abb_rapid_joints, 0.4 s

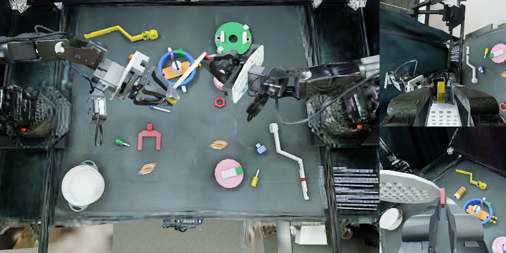R joints 8 -21 30 -62 35 -87, 47 -41 333, 38 83 -40, 79 -52 -31, 5. L joints 4 -20 21 -48 34 129, -54 36 377, -38 -84 -38, -7 44 -89, 20. Camera -264 -1 990, 24 0 -97, -1 -100 0
T_ROB_R: MoveAbsJ [8.3,-20.5,29.6,-62.3,35.0,-87.2], vmax, fine, tool0;
T_ROB_R: g_MoveTo 4.7;
T_ROB_L: MoveAbsJ [3.5,-20.2,20.9,-48.1,34.4,129.3], vmax, fine, tool0;
T_ROB_L: g_MoveTo 19.9;

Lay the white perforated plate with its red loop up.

T_ROB_R: MoveAbsJ [8.3,-20.5,29.6,-62.2,35.0,-87.3], vmax, fine, tool0;
T_ROB_R: g_MoveTo 0.0;
T_ROB_L: MoveAbsJ [6.4,-24.4,22.2,-47.4,38.2,128.8], vmax, fine, tool0;
T_ROB_L: g_MoveTo 19.7;
